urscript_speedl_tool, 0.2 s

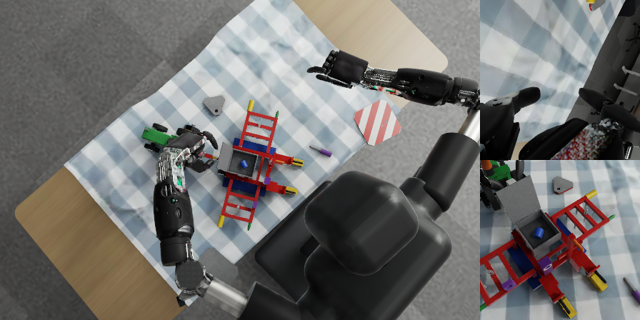R 215 962 350, -69 68 24, -69 -72 8, 42, tips 16 18 146, -1 83 140, -2 40 81, -17 39 79, -33 39 78. L -71 943 115, 69 70 -18, 25 0 97, 30, tips 6 25 146, 21 79 137, 14 40 79, 28 40 75, 44 41 72. Camera 1104, 0 99 10, 100 0 0

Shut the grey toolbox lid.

speedl(in_tool([0.000, 0.000, 0.000, 0.00, 0.00, 0.00]), a=5) # right
rq_move(128) # right
set_thumb([0.000, 0.000, 0.000]) # right
set_index([0.000, 0.000, 0.000]) # right
set_middle([0.000, 0.000, 0.000]) # right
set_ring([0.000, 0.000, 0.000]) # right
set_little([0.000, 0.000, 0.000]) # right
speedl(in_tool([-0.011, 0.000, 0.021, 0.00, 0.01, 0.00]), a=5) # left
rq_move(184) # left
set_thumb([0.000, 0.000, 0.000]) # left
set_index([0.000, 0.000, 0.000]) # left
set_middle([0.000, 0.000, 0.000]) # left
set_ring([0.000, 0.000, 0.000]) # left
set_little([0.000, 0.000, 0.000]) # left
